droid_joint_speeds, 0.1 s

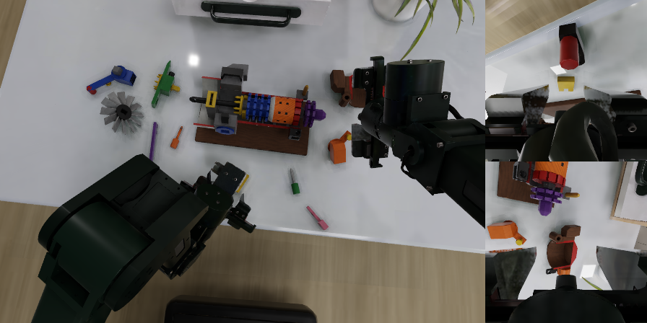R joints 11 109 65 -10 2 89, 460 -168 211, 55 11 -83, 82 14 56, 69. L joints -34 142 40 53 -4 -4, 322 46 28, 55 -31 -78, 48 87 -1, 50. Camera 207 12 773, 24 2 -97, 7 -100 0

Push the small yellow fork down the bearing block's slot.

[0.00, 0.00, 0.00, 0.00, 0.00, 0.00, 0.17, 0.00, 0.10, 0.12, -0.01, 0.00, 0.00, 0.41]
